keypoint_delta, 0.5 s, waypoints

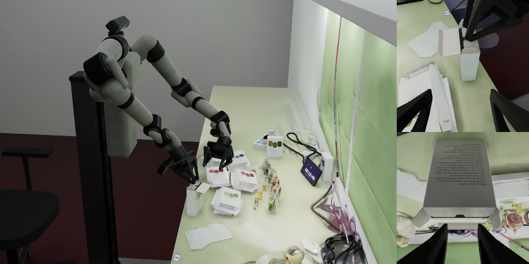R -15 725 1488, 52 83 -19, 35 -1 94, 32. L 54 719 1592, -40 47 -79, -89 0 45, 64. Camera 857, 0 34 94, 100 0 0

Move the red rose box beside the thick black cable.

R496458456489508507487508498 L500500500496500502504500498
